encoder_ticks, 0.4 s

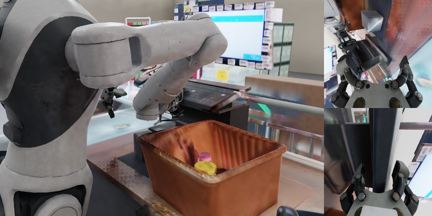R joints -163 81 133 -106 -84 43 76, 516 -3 205, 97 21 -14, 14 4 99, 82. L joints 64 -19 -58 -97 141 -4 65, 359 241 152, 7 -82 -57, -9 57 -82, 120. Camera -317 -750 483, 66 70 -27, 72 -69 -1
194,2967,3562,841,1090,2541,2913,82,2775,1827,1390,941,3647,2008,2788,120

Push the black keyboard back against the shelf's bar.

195,2957,3560,849,1096,2541,2895,83,2775,1827,1390,941,3647,2008,2788,120
